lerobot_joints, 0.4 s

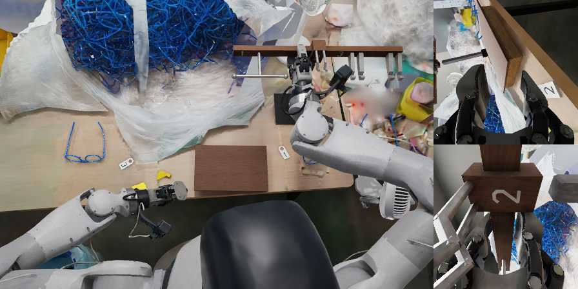R joints -151 52 142 -108 108 -21 -57, 619 -159 315, 100 2 -3, -3 0 -100, 31. L joints 95 -6 -50 -122 132 16 27, 272 161 62, 25 -89 -38, -12 36 -92, 43. Camera 45 54 1144, 34 0 -94, 2 -100 0
{"right_j1.pos": -150.7, "right_j2.pos": 51.9, "right_j3.pos": 141.9, "right_j4.pos": -108.1, "right_j5.pos": 107.6, "right_j6.pos": -20.7, "right_j7.pos": -57.0, "right_grip.pos": 24, "left_j1.pos": 95.3, "left_j2.pos": -5.7, "left_j3.pos": -50.2, "left_j4.pos": -121.7, "left_j5.pos": 132.3, "left_j6.pos": 16.0, "left_j7.pos": 27.1, "left_grip.pos": 34}

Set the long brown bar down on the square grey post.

{"right_j1.pos": -152.4, "right_j2.pos": 52.6, "right_j3.pos": 141.0, "right_j4.pos": -107.9, "right_j5.pos": 106.1, "right_j6.pos": -22.4, "right_j7.pos": -57.7, "right_grip.pos": 0, "left_j1.pos": 95.2, "left_j2.pos": -5.7, "left_j3.pos": -50.2, "left_j4.pos": -121.7, "left_j5.pos": 132.3, "left_j6.pos": 15.9, "left_j7.pos": 27.1, "left_grip.pos": 36}
